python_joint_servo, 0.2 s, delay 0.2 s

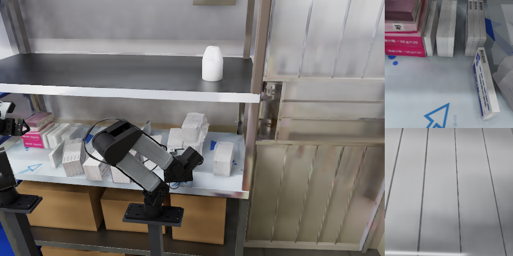R joints -45 56 7 -7 -44 -46, 215 -331 40, 78 21 -60, 25 -97 -1, 68. L joints 43 28 42 -56 34 25, 189 325 230, 83 1 -55, 2 -100 2, 98. Camera -750 -506 783, 88 10 -47, 11 -99 0
right.servo_j([-0.790, 0.985, 0.120, -0.116, -0.772, -0.796])
right.gripper.move(0.068)
left.servo_j([0.747, 0.490, 0.740, -0.978, 0.593, 0.437])
left.gripper.move(0.098)

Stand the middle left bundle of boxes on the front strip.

right.servo_j([-0.793, 0.985, 0.131, -0.117, -0.772, -0.799])
right.gripper.move(0.096)
